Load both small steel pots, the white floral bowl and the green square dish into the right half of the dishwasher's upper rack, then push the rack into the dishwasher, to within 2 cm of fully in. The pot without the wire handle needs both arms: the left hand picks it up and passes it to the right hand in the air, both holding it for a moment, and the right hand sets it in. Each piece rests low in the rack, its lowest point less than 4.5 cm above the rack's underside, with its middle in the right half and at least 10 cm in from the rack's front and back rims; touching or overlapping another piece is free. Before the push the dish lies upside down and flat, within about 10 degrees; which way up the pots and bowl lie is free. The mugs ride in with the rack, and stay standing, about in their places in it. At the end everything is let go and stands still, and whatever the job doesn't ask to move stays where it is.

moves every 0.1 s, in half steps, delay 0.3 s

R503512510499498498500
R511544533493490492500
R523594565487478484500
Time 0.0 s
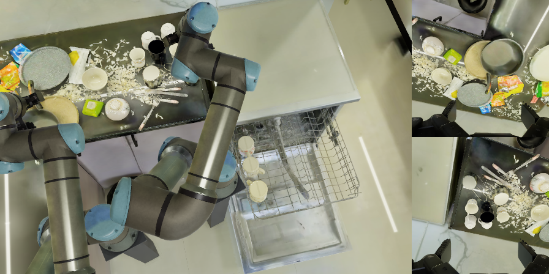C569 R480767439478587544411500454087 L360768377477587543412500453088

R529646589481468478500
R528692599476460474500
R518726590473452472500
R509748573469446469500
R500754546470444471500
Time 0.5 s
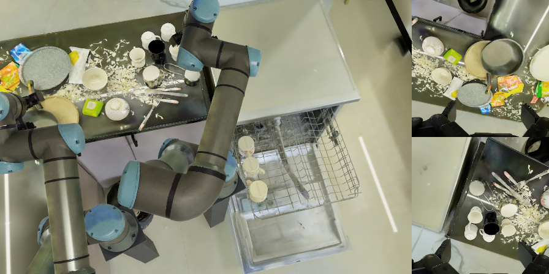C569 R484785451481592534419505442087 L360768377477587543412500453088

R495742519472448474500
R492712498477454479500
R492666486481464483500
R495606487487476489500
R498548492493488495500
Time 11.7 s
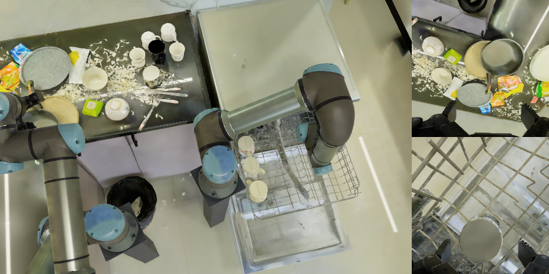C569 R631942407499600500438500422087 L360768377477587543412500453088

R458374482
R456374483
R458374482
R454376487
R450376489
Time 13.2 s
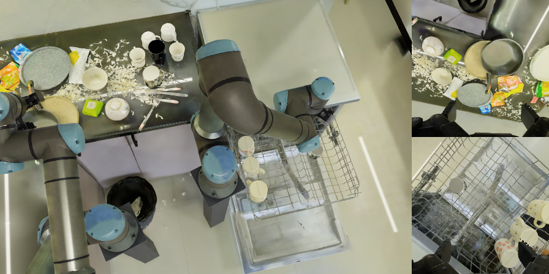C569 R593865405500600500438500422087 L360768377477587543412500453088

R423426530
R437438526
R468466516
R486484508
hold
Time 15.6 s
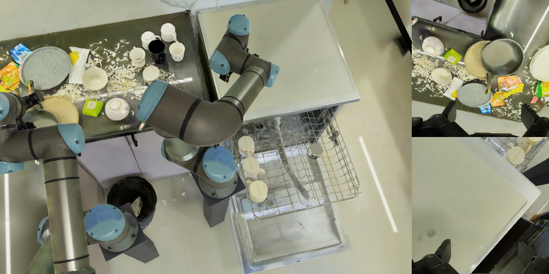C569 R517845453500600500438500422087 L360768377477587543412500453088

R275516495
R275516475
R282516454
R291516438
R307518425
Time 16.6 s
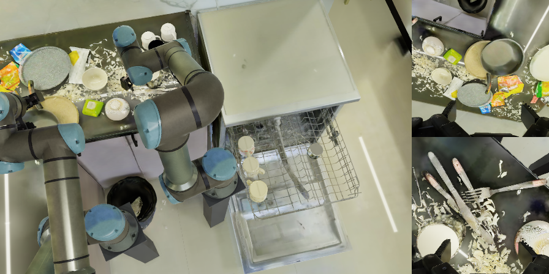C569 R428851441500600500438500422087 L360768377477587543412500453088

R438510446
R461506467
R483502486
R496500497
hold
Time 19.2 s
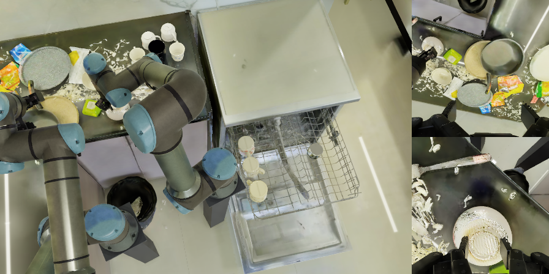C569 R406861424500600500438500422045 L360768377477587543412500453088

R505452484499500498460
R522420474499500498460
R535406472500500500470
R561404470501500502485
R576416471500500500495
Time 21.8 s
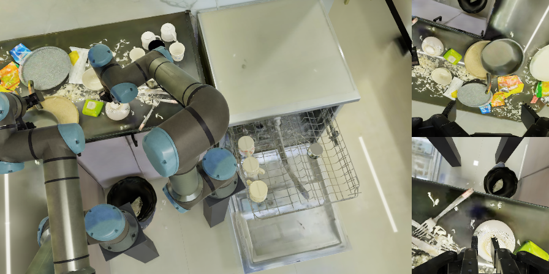C569 R416843419500600499407500463021 L360768377477587543412500453088

R486514508500526500505
R486514508500524500505
R486516508500526500505
R490510506500518500500
R491508505500516500506
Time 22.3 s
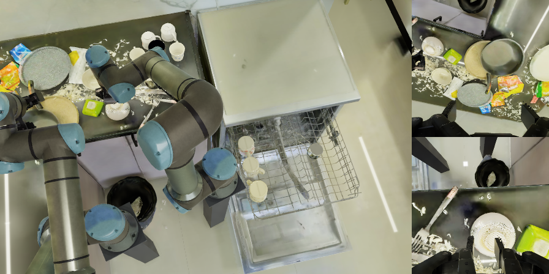C569 R413847421500600500401500488032 L360768377477587543412500453088

R491510505500516500506
R490510506500518500505
R490510506500518500500
R491508505500514500500
R491508505500514500505
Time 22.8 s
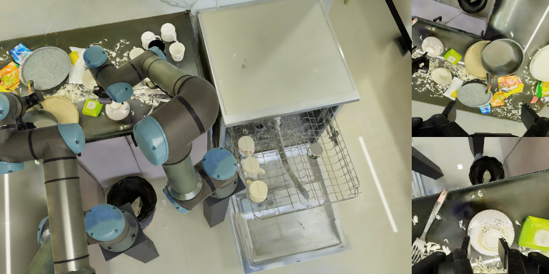C569 R410849422500600500400500503040 L360768377477587543412500453088

R491506505500512500505
R491506505500512500505
R493506504500510500500
R493506504500510500500
R495506503500508500500
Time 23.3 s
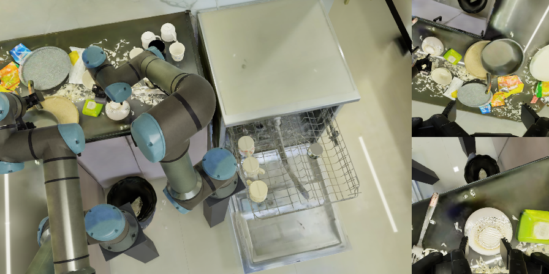C569 R409851423500600500401500515045 L360768377477587543412500453088

R496504505500508500500
R495504503500506500500
R495504503500506500500
R495504503500506500500
R496504505501508502500
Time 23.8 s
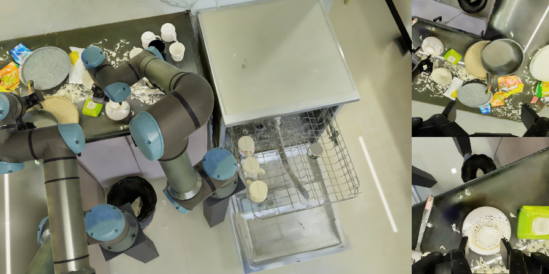C569 R408852423500600500402500522045 L360768377477587543412500453088

R495504503500508500500
R495504503500508500500
R495504503500506500500
R495504503500506500500
R495504503500506500500
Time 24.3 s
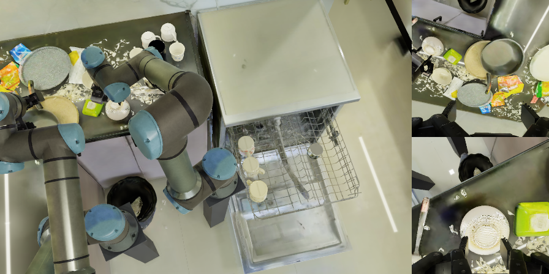C569 R407853424500600500404500527045 L360768377477587543412500453088

R497504502
hold
hold
hold
hold
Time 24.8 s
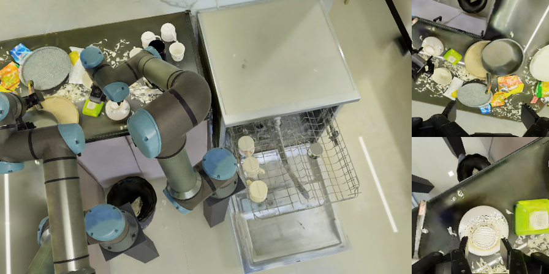C569 R406854424500600500405500531045 L360768377477587543412500453088

R500502500
R500504500
R499506498
R501508497
R501508497
R501508497
R501508497
R501508497
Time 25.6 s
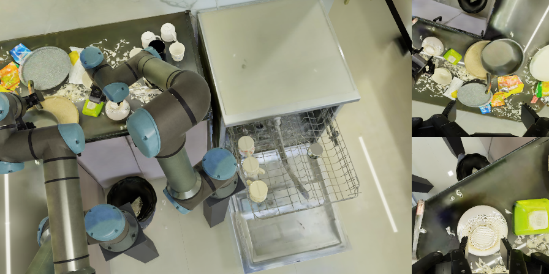C569 R406855425500600500405500531045 L360768377477587543412500453088

R501506497
R501506497
R501506497
R502508499
R502508499
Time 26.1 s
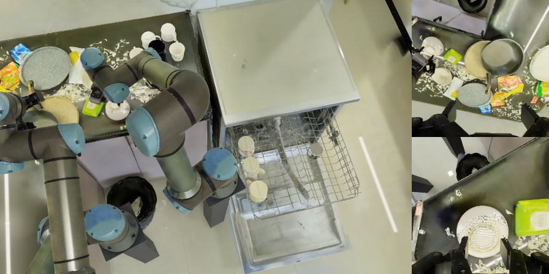C569 R406856424500600500405500531045 L360768377477587543412500453088

R502508499
R502506499
R502506499
R502506499
R502508499
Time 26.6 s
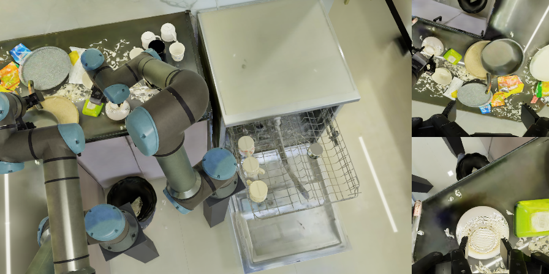C569 R406857424500600500405500531045 L360768377477587543412500453088

R502508499
R501508497
R502508499
R502508499
R502508499
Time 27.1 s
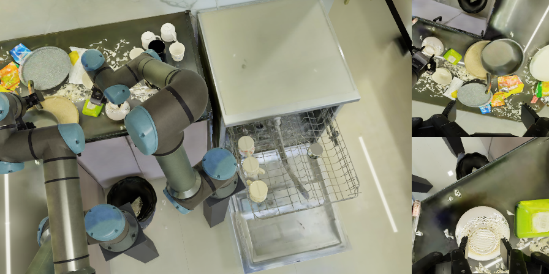C569 R406858424500600500405500531045 L360768377477587543412500453088

R502506499
R502506499
R501506497
R501508497
R502508499
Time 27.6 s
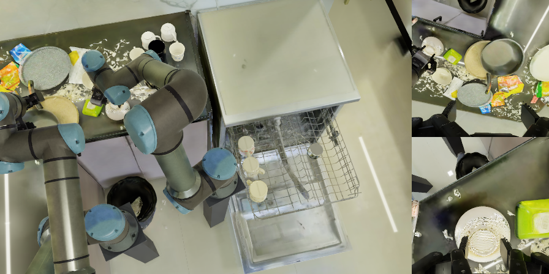C569 R406859424500600500405500531045 L360768377477587543412500453088

R502506499
R502504499
R502506499
R502506499
R502506499
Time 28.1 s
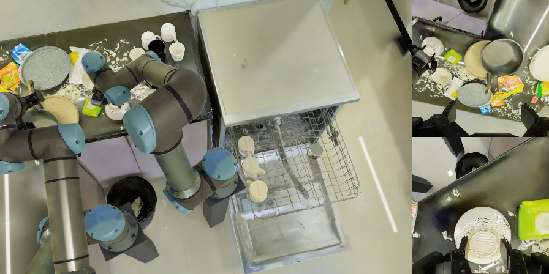C569 R406860424500600500405500531045 L360768377477587543412500453088

R502504499
R502504499
R502504499
R502504499
R500504500
R500504500
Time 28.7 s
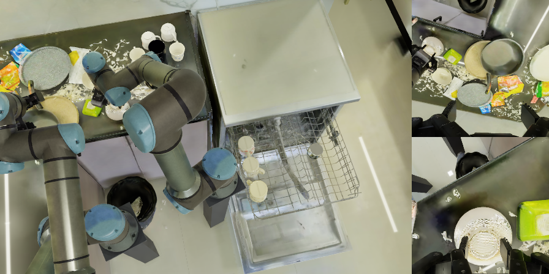C569 R406861424500600500405500531045 L360768377477587543412500453088

hold
R500502500
R500504500
hold
hold
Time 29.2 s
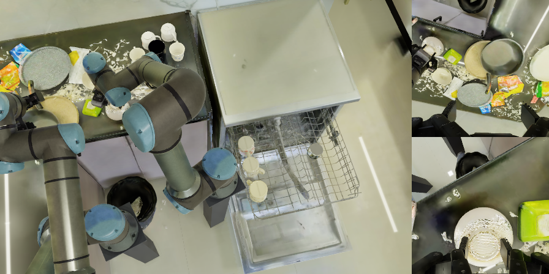C569 R406862424500600500405500531045 L360768377477587543412500453088

R500500500
hold
R500498500
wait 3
R500498500501500502460
R500498500501500502460
R500498500501500502460
hold
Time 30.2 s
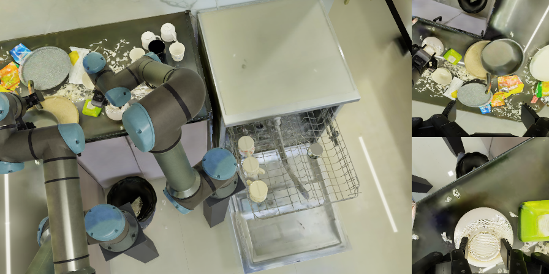C569 R406862424500600500405500531045 L360768377477587543412500453088

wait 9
R501474493
R503450485
R519416476
R532404471
R559402470
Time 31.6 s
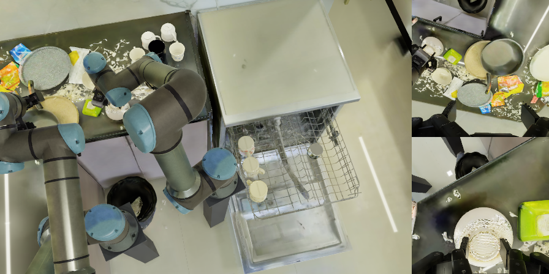C569 R406860424499600500405499531043 L360768377477587543412500453088

R576412469
R578430475
R563442478
R534470488
R515488494
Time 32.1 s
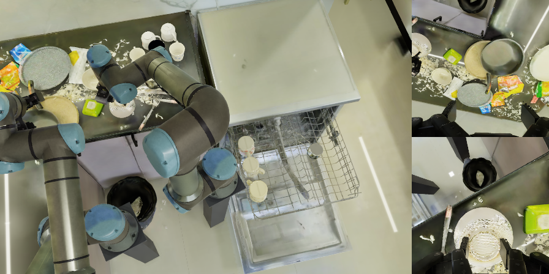C569 R417840417499600500405499531043 L360768377477587543412500453088

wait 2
R503502505
R512504518
R530504538
R549506560
R570508576499502498490
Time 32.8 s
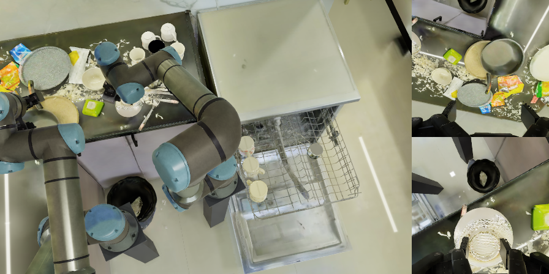C569 R423834416499600500405499531043 L360768377477587543412500453088

R588510588
R609510597
R631510603500502500490
R653514602
R675514597
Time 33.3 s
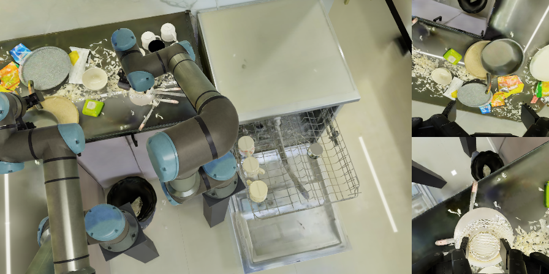C569 R437836431500600500405500532043 L360768377477587543412500453088

R693516587500502500490
R710516573
R724516556500504500490
R734516537
R739516513500504500490
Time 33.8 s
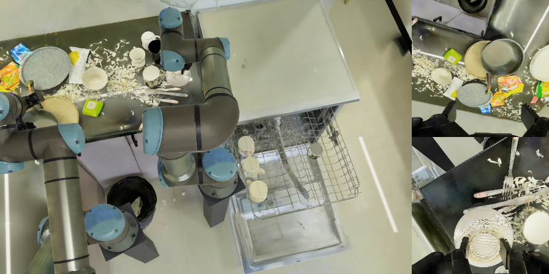C569 R479839454500600500406499533043 L360768377477587543412500453088

R741518489
R741516464500504500490
R733516441
R723516419
R707516403498502501490
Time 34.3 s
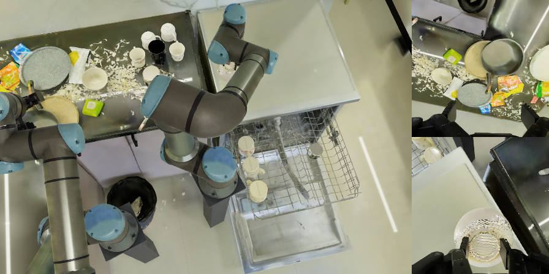C569 R528842457500600500406499535043 L360768377477587543412500453088

R690516389
R671514379500504500490
R652512374
R630514372
R608512378498502501490
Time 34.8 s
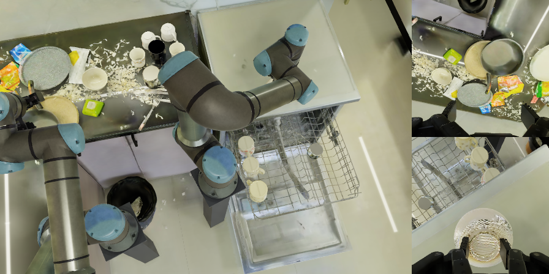C569 R575845437499600500407499537043 L360768377477587543412500453088

R588512387
R570508399
R554506417
R536506437
R520504461
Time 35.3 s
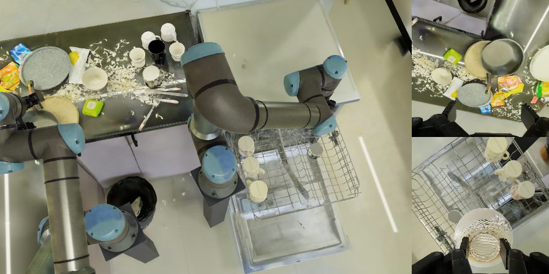C569 R602847410499600500408500539043 L360768377477587543412500453088

R508504482
R503502496
hold
hold
hold
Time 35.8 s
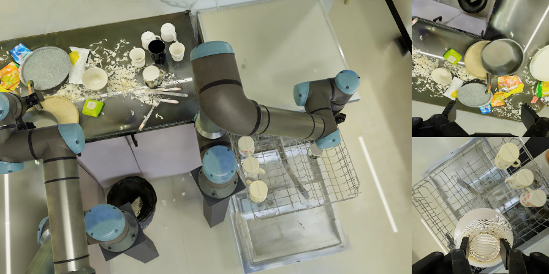C569 R608848400500600500408500539043 L360768377477587543412500453088

R506508499500504500490
R527526494500508500490
R552554487500516500490
R580584478500522500490
R594614468500528500490
R601640460500532500490
R598664450500536500490
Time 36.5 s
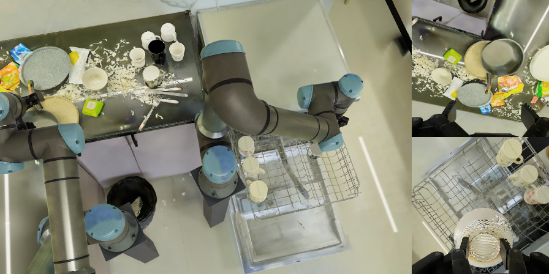C569 R614854398499600500410500545043 L360768377477587543412500453088

R590680443500538500490
R574692436500538500490
R555694435500538500490
R534688438500536500490
R518670442500532500490
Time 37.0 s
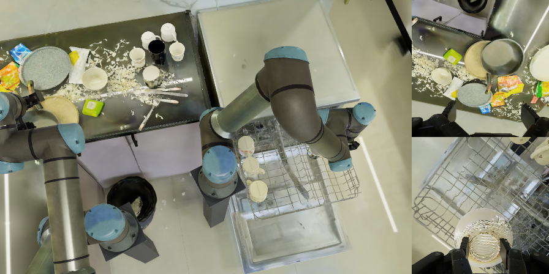C569 R635888388500600500425500566043 L360768377477587543412500453088

R504646450500526500490
R497612463500520500490
R495570478500512500490
R499530489500506500490
R501508497
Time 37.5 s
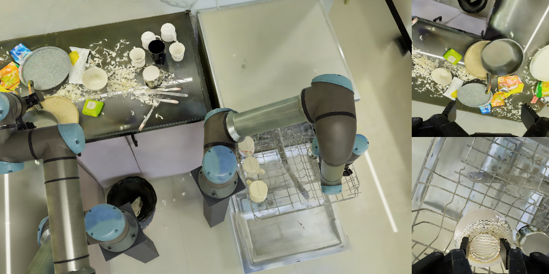C569 R641926376500600500444500583043 L360768377477587543412500453088

hold
hold
hold
hold
R500512500
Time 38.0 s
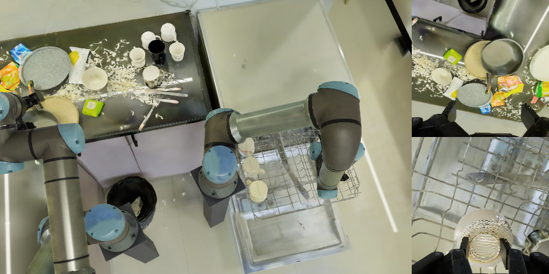C569 R640933374500600500447500585043 L360768377477587543412500453088

R500524500
R500534500
R500534500
R500534500
R500534500
R500532500
R500522500
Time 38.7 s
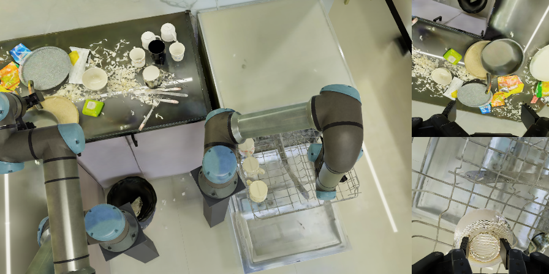C569 R640938374500600500447500585043 L360768377477587543412500453088

R500514500
R502506499500500500522
R500506500500500500522
R500502500500500500522
R500502500500500500516
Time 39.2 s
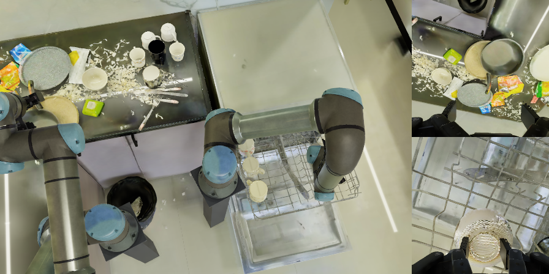C569 R640944374500600500447500585043 L360768377477587543412500453088

hold
hold
R499472498
R497442499
R494400501
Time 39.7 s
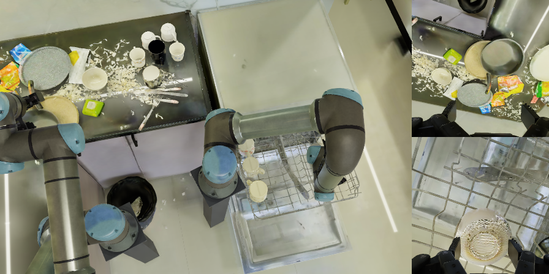C569 R641944374500600500447500585065 L360768377477587543412500453088

R490382503
R471372509
R456374515
R441378522500500500506
R440380520500500500506
